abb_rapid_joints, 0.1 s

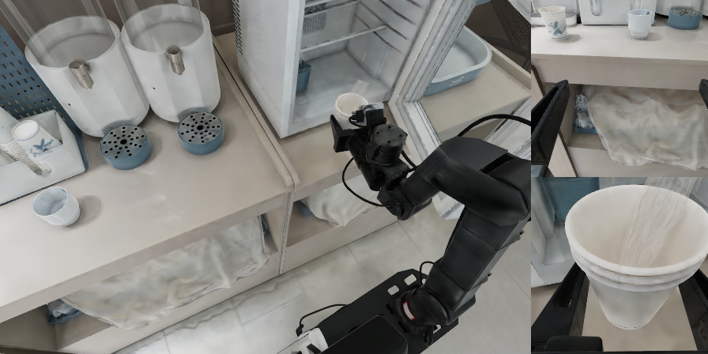R joints 1 106 -20 -77 -19 3, 405 -378 129, 94 -30 -13, -31 -95 0, 64. L joints 1 0 1 -1 -1 -2, 118 330 121, 100 2 2, 2 -100 1, 101. Camera 59 33 666, 47 -26 -84, -49 -87 0
T_ROB_R: MoveAbsJ [1.0,105.9,-20.3,-76.9,-19.0,2.6], vmax, fine, tool0;
T_ROB_R: g_MoveTo 63.9;
T_ROB_L: MoveAbsJ [1.2,0.0,0.8,-1.4,-0.6,-1.8], vmax, fine, tool0;
T_ROB_L: g_MoveTo 100.7;

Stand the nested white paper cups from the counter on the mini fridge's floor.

T_ROB_R: MoveAbsJ [-3.7,109.5,-27.0,-74.0,-17.3,2.3], vmax, fine, tool0;
T_ROB_R: g_MoveTo 63.1;
